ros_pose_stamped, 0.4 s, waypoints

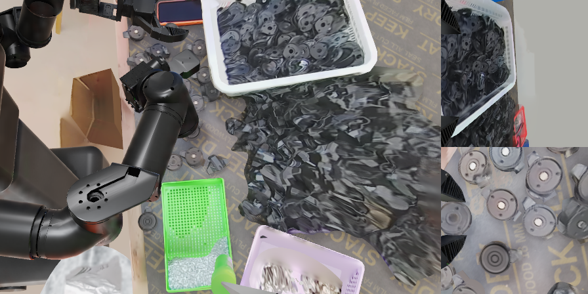R 371 47 35, 0 0 -100, 61 -79 0, 41. L 475 228 209, 95 -14 -26, -14 -99 0, 94. Camera 482 -417 1071, 3 35 -93, 100 -7 0
right_pose: {position: {x: 0.3711, y: 0.0474, z: 0.0354}, orientation: {x: -0.946, y: -0.325, z: -0.002, w: 0.001}}
right_gripper: {position: 0.0414}
left_pose: {position: {x: 0.4752, y: 0.2276, z: 0.2095}, orientation: {x: 0.793, y: -0.056, z: 0.605, w: 0.045}}
left_gripper: {position: 0.0944}

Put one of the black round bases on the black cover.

right_pose: {position: {x: 0.3913, y: 0.0439, z: 0.0345}, orientation: {x: -0.946, y: -0.325, z: -0.001, w: 0.001}}
right_gripper: {position: 0.0320}
